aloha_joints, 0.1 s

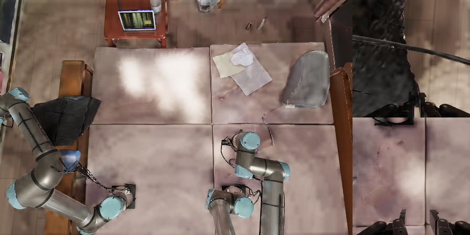R joints 80 -111 119 -97 -90 -10, 350 -296 253, 0 0 -100, 0 100 0, 40. L joints 126 -48 49 -86 -97 33, 550 890 209, 1 -14 -99, -6 99 -14, 11. Camera 309 24 1387, 16 -1 -99, 0 -100 1
[2.199, -0.840, 0.857, -1.507, -1.692, 0.574, 0.12, 1.391, -1.943, 2.078, -1.700, -1.576, -0.180, 0.46]

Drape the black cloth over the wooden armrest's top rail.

[2.199, -0.840, 0.857, -1.507, -1.692, 0.572, 0.45, 1.391, -1.943, 2.078, -1.700, -1.576, -0.180, 0.45]
